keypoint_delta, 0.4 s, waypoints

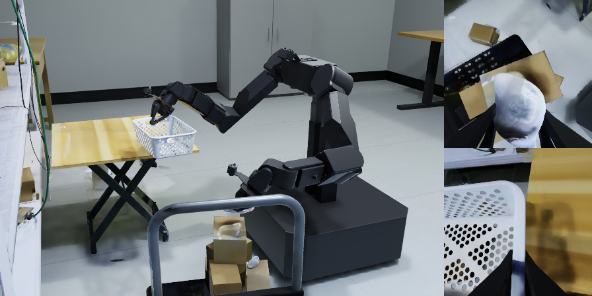R -284 553 1826, -52 72 -46, -46 21 86, 11. L 54 688 1340, -53 82 21, 37 0 93, 43. Camera 1200, 0 34 94, 100 0 0

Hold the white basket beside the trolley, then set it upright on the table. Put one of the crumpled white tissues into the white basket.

R560535415505502501514498480 L479474536471494468501496482
